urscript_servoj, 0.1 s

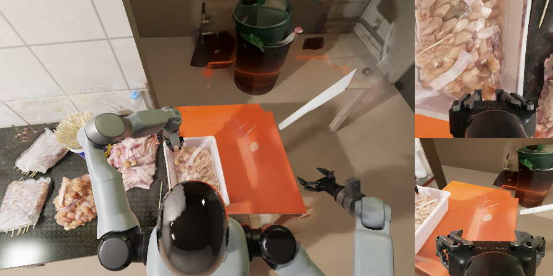R joints -143 47 111 121 55 -32 -50, 298 -459 237, 74 33 -59, 38 -92 -3, 102. L joints 138 72 -66 -80 -13 -24 47, 523 125 36, -1 0 -100, -26 97 0, 27. Camera -91 -23 1201, 51 -1 -86, -3 -100 0
servoj([-2.4977, 0.8249, 1.9293, 2.1086, 0.9537, -0.5619, -0.8672]) # right
rq_move(0) # right
servoj([2.4015, 1.2645, -1.1488, -1.4027, -0.2293, -0.4183, 0.8206]) # left
rq_move(188) # left

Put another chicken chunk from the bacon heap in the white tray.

servoj([2.4490, 1.2765, -1.1437, -1.3781, -0.2060, -0.4033, 0.7916]) # left
rq_move(198) # left
